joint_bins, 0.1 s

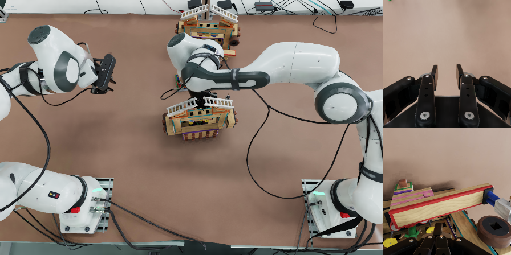R joints 27 59 49 -65 -32 84 69, 347 0 125, -29 -33 -90, 9 -94 32, 0. L joints -14 -18 3 -153 -17 143 105, 418 398 209, 10 -21 -97, -96 25 -16, 31. Camera -49 58 1044, 33 1 -95, 1 -100 -1

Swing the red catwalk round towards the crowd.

127 128 128 126 128 129 128 0 128 128 128 128 128 128 128 90
